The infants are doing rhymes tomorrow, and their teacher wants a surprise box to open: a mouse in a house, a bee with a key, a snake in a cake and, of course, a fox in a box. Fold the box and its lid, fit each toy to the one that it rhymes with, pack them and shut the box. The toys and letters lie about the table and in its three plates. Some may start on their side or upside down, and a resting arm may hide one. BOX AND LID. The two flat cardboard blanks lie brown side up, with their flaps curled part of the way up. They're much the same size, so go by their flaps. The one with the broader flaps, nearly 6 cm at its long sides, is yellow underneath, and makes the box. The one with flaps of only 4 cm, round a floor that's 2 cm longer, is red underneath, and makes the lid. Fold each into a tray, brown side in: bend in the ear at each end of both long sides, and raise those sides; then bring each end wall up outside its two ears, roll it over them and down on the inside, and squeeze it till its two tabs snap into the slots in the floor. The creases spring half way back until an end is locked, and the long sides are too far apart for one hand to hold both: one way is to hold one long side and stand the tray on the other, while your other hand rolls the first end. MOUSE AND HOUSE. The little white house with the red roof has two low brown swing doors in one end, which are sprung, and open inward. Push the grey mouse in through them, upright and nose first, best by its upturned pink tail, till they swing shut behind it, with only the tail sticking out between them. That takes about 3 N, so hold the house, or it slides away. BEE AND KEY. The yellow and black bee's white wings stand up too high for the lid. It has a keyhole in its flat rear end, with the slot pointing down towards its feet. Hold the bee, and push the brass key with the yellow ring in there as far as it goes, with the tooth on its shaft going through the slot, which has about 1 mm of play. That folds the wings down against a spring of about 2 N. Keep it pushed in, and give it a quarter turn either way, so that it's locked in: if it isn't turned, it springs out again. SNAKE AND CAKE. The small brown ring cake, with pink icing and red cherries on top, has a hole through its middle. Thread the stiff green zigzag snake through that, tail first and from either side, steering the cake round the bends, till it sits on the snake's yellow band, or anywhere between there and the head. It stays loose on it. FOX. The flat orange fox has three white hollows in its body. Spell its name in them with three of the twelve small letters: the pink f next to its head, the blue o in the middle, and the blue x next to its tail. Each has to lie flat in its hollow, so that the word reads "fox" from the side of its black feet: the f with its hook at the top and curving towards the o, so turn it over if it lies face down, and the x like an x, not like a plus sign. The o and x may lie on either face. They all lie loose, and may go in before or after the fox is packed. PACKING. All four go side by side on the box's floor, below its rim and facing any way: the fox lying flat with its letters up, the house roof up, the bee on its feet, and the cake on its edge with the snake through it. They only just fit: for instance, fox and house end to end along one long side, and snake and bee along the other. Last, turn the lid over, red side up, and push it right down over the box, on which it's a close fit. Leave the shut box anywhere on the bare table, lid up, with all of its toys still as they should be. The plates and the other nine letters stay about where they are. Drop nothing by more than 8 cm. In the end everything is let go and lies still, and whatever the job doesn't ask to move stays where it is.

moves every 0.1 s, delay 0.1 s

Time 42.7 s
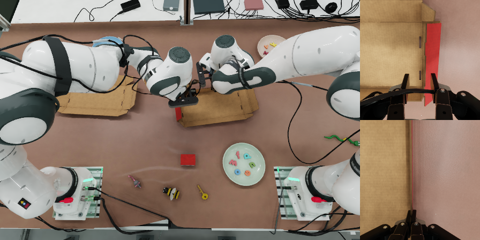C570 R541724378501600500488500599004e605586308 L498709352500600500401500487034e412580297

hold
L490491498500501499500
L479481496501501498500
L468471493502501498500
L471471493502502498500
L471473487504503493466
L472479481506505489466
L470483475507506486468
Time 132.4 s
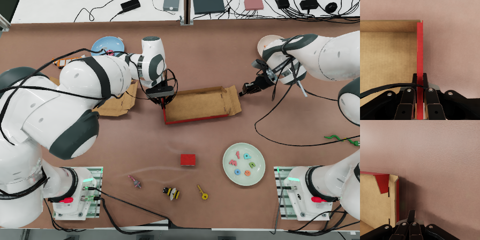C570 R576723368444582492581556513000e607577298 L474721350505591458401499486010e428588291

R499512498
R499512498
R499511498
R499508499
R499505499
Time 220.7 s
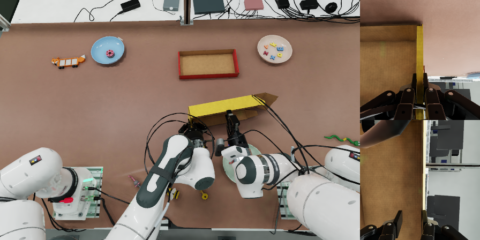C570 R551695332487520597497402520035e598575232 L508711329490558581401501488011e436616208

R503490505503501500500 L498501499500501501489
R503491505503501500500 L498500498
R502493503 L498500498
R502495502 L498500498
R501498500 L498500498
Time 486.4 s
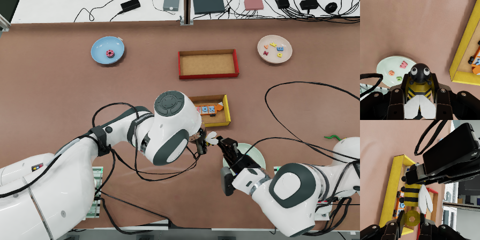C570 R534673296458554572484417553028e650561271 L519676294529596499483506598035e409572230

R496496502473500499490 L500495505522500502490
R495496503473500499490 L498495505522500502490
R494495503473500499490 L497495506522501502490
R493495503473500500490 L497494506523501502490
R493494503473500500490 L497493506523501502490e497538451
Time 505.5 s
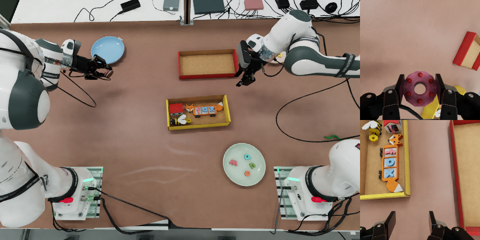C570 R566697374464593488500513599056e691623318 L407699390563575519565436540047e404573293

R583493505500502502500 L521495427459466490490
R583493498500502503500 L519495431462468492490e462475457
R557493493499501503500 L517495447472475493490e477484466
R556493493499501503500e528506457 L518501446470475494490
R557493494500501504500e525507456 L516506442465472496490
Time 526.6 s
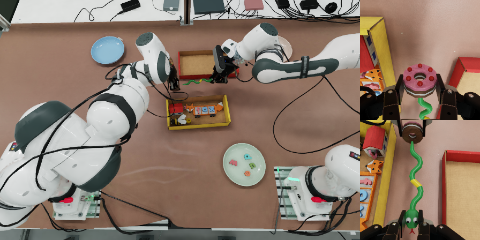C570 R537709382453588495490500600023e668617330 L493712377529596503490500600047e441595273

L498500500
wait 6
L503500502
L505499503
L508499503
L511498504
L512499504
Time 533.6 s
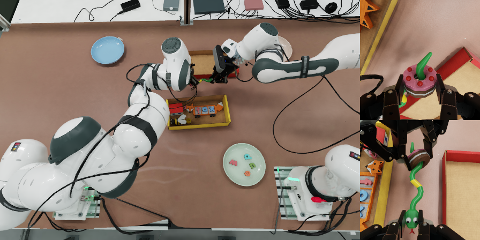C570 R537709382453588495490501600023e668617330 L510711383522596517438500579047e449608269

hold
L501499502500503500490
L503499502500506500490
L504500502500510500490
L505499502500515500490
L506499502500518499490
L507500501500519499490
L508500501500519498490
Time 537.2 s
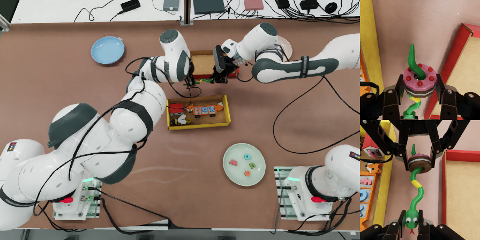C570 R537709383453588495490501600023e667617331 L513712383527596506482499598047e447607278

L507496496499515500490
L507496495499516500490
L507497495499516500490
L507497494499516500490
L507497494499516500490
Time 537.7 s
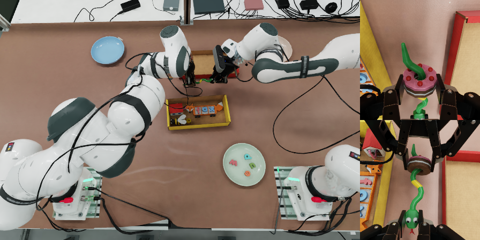C570 R537709383453588495490501600023e667617331 L514712383528596500502499600047e446607281

L506497494499511500490
L505498495499506501490
L504498495
L504499495
L504499496
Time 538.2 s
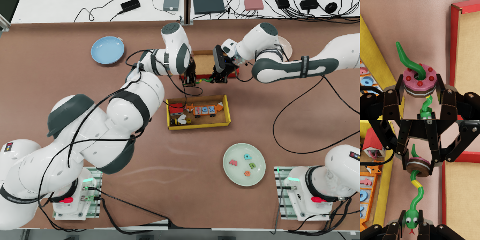C570 R537709383453588495490500600023e667617331 L515712383527596497513499599047e445608284

L504499496
L504499496
L504499496
L504499496
L504499496
L504499496
L504499496
L504499496
L505499495499505500490
L506499494499510500490
L506500494499514500490
L506500493498515500490
L506500493498516501490
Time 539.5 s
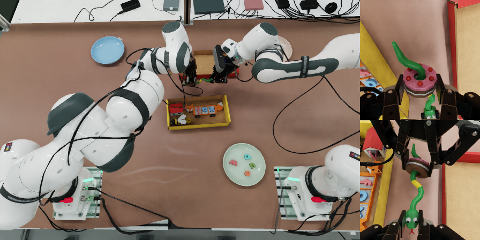C570 R537709382453588495490500600023e667617331 L515711382527596495523499597047e445608285

L506501493499516501490
R502502500 L504502494499515502490
R504503501 L499505496500513503490
R504503501 L502506495499509503490
R504503501 L505507494500504503490
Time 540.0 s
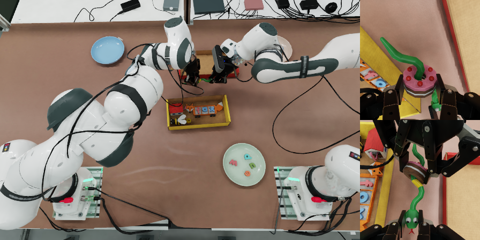C570 R536708382452588495490500599023e667617331 L517710381527596489540499592047e444608288

R504503501 L505507494500502503490
R504502501 L505507494
R503502501 L505506494
R503501501 L504506494
R503501501 L504505494
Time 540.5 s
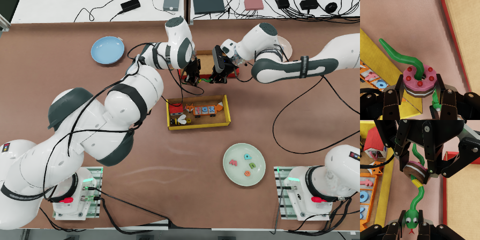C570 R536709382453588495490500599023e667617331 L518710381527596489541499591047e444609289

R502501501 L503505494
L502504495
R499498502 L501502495
R498497503 L500501496
R498496504 L500500497
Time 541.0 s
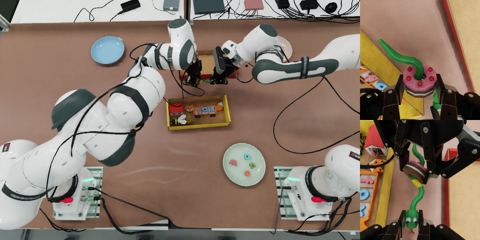C570 R537710381453588494490501599023e668617330 L519711380525596489543499590047e444610288

R498496505 L500500498
R498496505
R498495506
R498495506 L501500499499493500490
R498495506 L503500499499488499490
R498495506 L504500500500484499490
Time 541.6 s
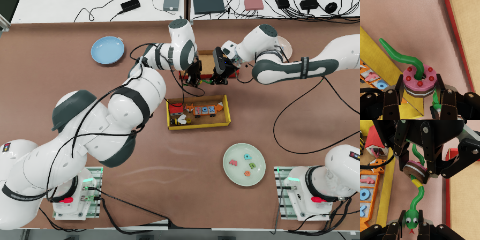C570 R537710381453588494490501599023e668617330 L519711380524596489540500592047e445611288

R498495506 L505501501500482499490
R498495506 L506501501501481498490
R497495505 L506501502501480497490
R497495505 L506502502501480497490
R496495505 L506502502501479496490
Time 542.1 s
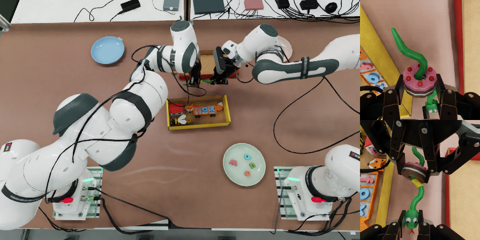C570 R538710381453588494490501599023e668617330 L520711380523597494521501598047e446611285

R496495505 L505502502501484496490
R496495504 L504502502501490495490
R496495505 L503501502501494495490
R496495505 L502501502501496495490
R496495505 L502501502501497495490
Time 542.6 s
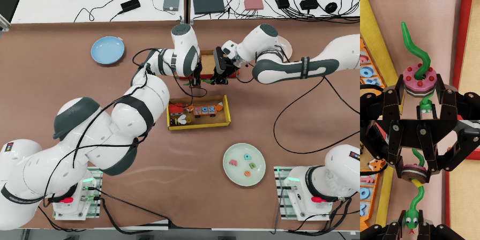C570 R538710381453588494490501599023e668617330 L521711380524597497508501600047e447610283

R496495505 L502501502501497496490
R495495505 L502501502501497496490
R495495505 L502501501501497496490
R495495505 L502501501501497496490
R495495505 L502501502501497496490
R495495505 L502501502501497496490
R495495505 L502501502501497496490
R495495505 L502501502501497496490
R495495505 L503501502501492496490
R495495505 L504501503501487496490
R495495505 L504501503501484496490
R495495505 L505501504502482496490
R495495505 L505501505502481495490
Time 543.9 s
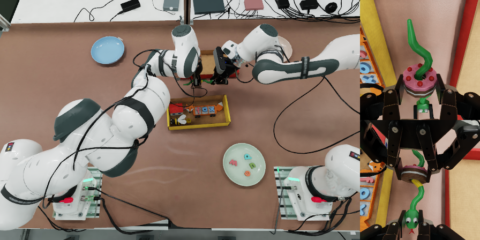C570 R538710381453588494490501599023e668617330 L521711380524597499500501600047e447611282

R495495504 L505501505502481495490
R495495504 L504501506502481495490
R495495504 L504501506501481496490
R495495504 L503500506501481496490
R495495504 L503500506502482496490
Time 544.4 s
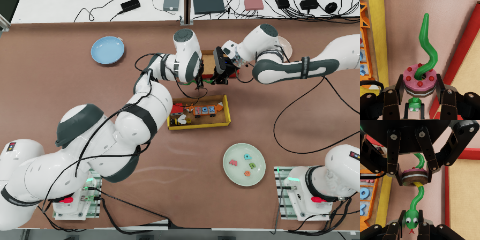C570 R538710381453588494490501599023e668617330 L522711381523597505477500597047e448611278

R495495504 L502500506502487496490
R495495504 L501500505502491496490
R495495504 L501500505502494496490
R495495504 L500500505501496495490
R495495504 L500500505501497495490
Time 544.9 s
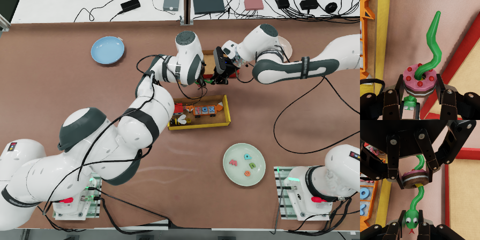C570 R538710381453588494490501599023e668617330 L523711381522597508466499594047e449613277

R495495504 L500500504501497496490
R495495504 L500500504501497496490
R495495504 L500500504501497496490
R495495504 L499500504502498497490
R495495504 L499500503502498497490
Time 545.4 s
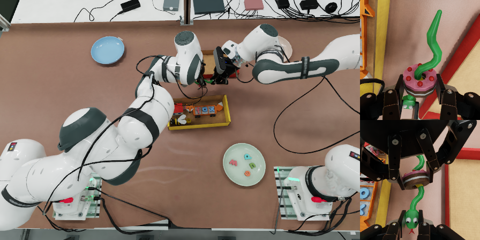C570 R538710381453588494490501599023e668617330 L523711382524597509465500593047e449613277

R495495504 L498501502
R495496503 L498501501
R495497502 L497501500
R495497502 L497502499
R496497501 L498502499
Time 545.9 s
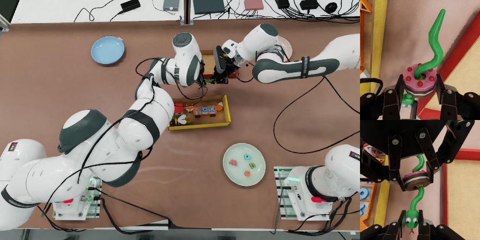C570 R538709382453588495490501599023e668617330 L523711383526596511462499592047e450612276

R496498501 L499502498
R497498500 L499502498
R498498500 L500501498
R498498500 L501501498
L501501498
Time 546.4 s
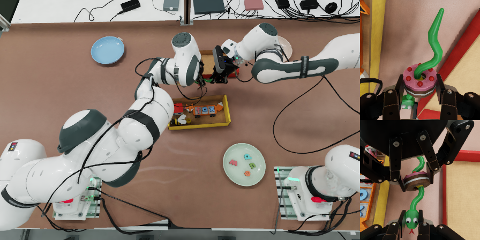C570 R537709382453588495490500599023e667617331 L523711383526596512463499593047e450612275

L502501499499495500490
L503501500499490500490
L503501501499484500490
L504501501499480500490
L505502502500480501490
R504503501 L505504503500480501490
R507504502 L506505504499486502490
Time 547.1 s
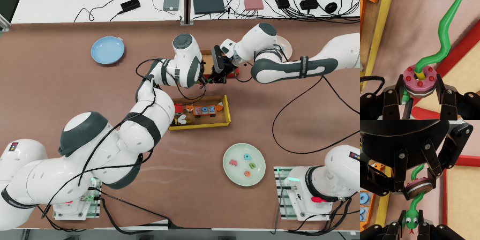C570 R535708382452588495489500599023e667617331 L524710384525596515448500585047e450613274

R507504503 L507504505499490502490
R507503503 L509503505499499502490
R506502502 L509503505499505502490
R504502501 L509503504499511502490
R503502500 L509502502498516502490
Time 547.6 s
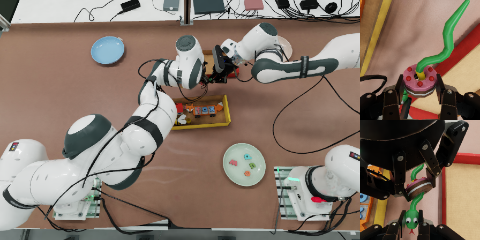C570 R536708382452588495490500599023e667617331 L525711385524596517444499583047e451615274

R501502499 L508502501498512501490
R500502498 L506502501497508501490
R500501498 L505502500497504501490
R499501498 L504502500497502501490
R499501498 L504502500497501500490
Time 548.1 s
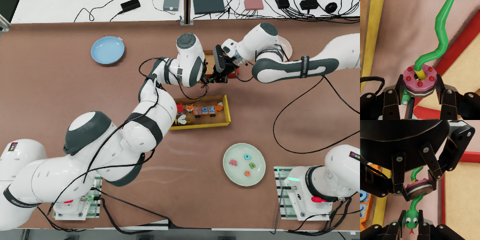C570 R537709383453588495490500600023e668617330 L526711385525596515454498589047e451616276

R499501498 L504502500497501500490
R499500498 L503501500
R499500498 L503501500
R498499498 L502500500
R498499498 L502500500
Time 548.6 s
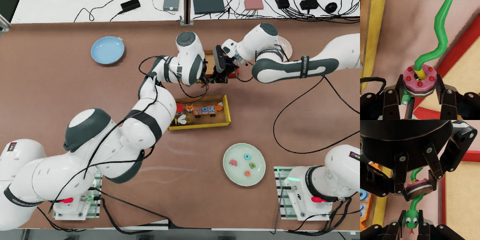C570 R537709383453588495490500600023e668617330 L526711385526596512455501589047e450616278

R498499498 L502499500
R498498498 L502499500
R498498498 L502499500
R498498498 L502499500
R498498498 L502499500
R498499498
R498498498
R498498498 L502499500501500501515
R498498498 L502499500501500501515
R498498498 L502499500501500501515
R498499498 L500500501501500501510
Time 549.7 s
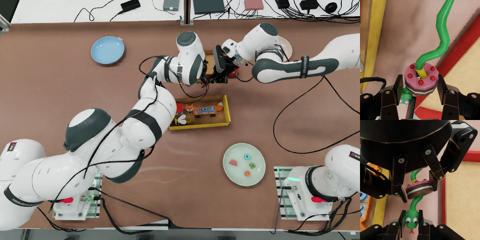C570 R537709383453588495490500600023e667617330 L528711384526596512455501589057e450616278

L493502504
L491503505
L491503505
L491503504
L491503504
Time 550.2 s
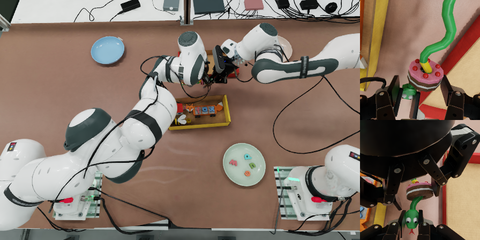C570 R536709382453588495490500599023e667617331 L529711384527596512456501590062e450616278

L492502504
L494501503
L496499502
L498499501
L493485500
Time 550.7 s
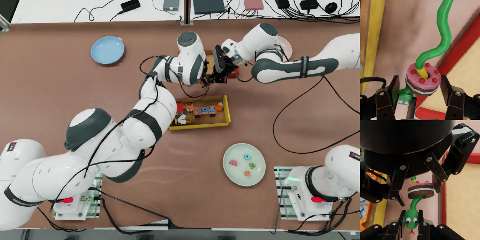C570 R536709382452588495490500599023e667617331 L527712385525596512455500589062e450616278

L487471500
L487469498
L478467491499500500516
L470468486497500499516
L472475484497501499515
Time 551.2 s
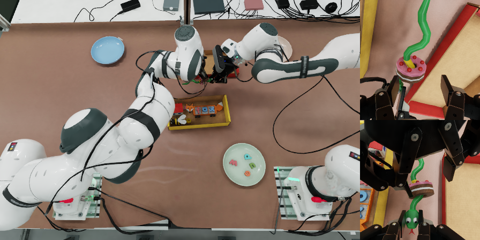C570 R536709382452588495490500600023e667617331 L524706388524596516454497589063e450614277

L465481483496502499500
L459486483497504499500
L457489483497504499500
R501491500 L454490483497504498500
R501480500 L454489483498504498500
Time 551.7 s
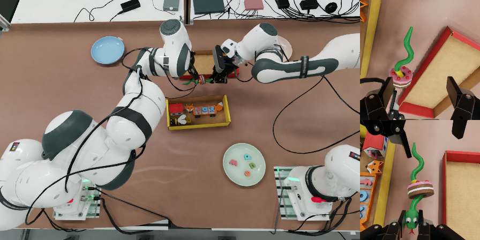C570 R537709382453588495490500599023e667617330 L509699388522596515452497588078e447604273

R501474500 L458489484498504498500
R503470494499499500490 L457489483498504497500
R505472488 L456489483499504497500
R507476485498499499490 L459490484499504497500
R509484473497498498490 L458490483499504497500
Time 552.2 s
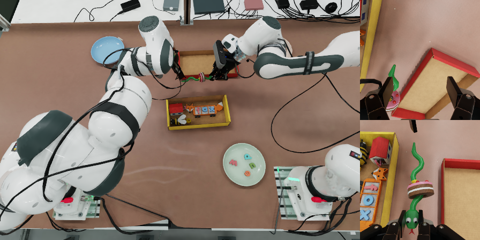C570 R536701382451587493490502599023e669616329 L492696388522596515451498587078e442596269

R511491463495498497490 L458490483498505497500
R512495459495498497490 L460491483499505498500
R514497454495498496490 L474493484499505498500e483479491
R515498450494498496490 L488496484499505497500
R515498456495499496490 L499498485499505497500
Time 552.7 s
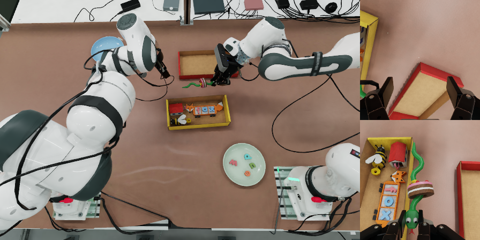C570 R537698370452587486488509599023e672615327 L477693387522596515451498587078e437589267

R515499455495499496490 L503500487499504498500
R516499452494499495490 L504499489499504498500
R515500458495499495490 L503499490499504498500
R516500455495498495490 L503498491499504498500
R516500453494498495490 L502498493499502498500
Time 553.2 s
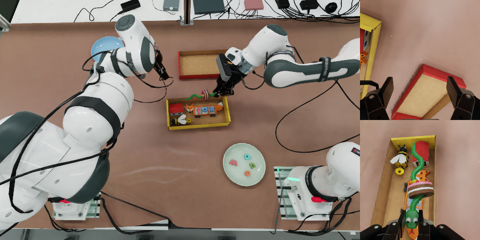C570 R539697355454586477486518597023e677614325 L477693385523596514453499588078e437588266

R516501458495499495490 L501498496
R515504459495499496490 L501498499
R515507463496500496490
R514509465496500496490
R513508470497500496490 L500501502
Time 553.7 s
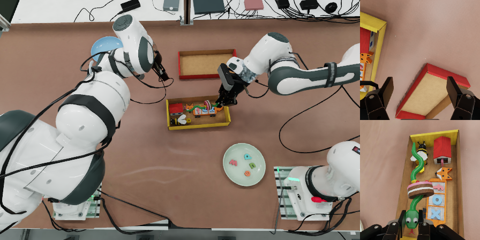C570 R541698341456585470484526595023e680613323 L477692383525596512455500589078e435586266

R510511479498500497490 L500501502
R509513486 L500501502
R508515491 L500501502
R507516494 L500501502
R505516495 L500501502
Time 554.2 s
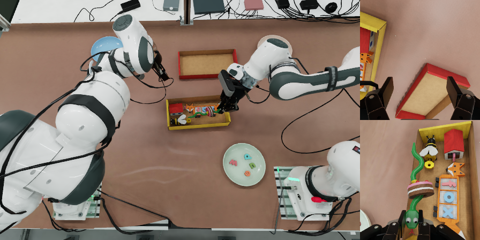C570 R543700336458584467484529594023e681613322 L477692383525596512455500589078e435586266

R504516496 L500502501
R503516496 L500502501
R502514496 L500502501
R501511497 L500502501
R501509498503499499490 L500502501
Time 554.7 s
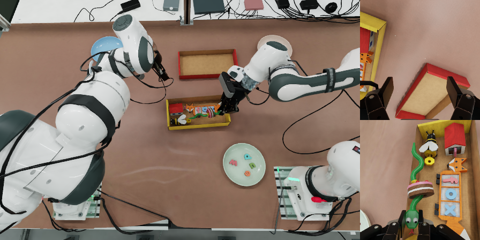C570 R544703335458584466485531594023e681614322 L477692383525596512455500589078e435586266

R501508498503499499490 L500502501
R501508498503499499490 L500502501
R501508498503499499490 L500502501
R501508499503499499490 L500502501
R502506500 L500502501
R502503501
R502501502
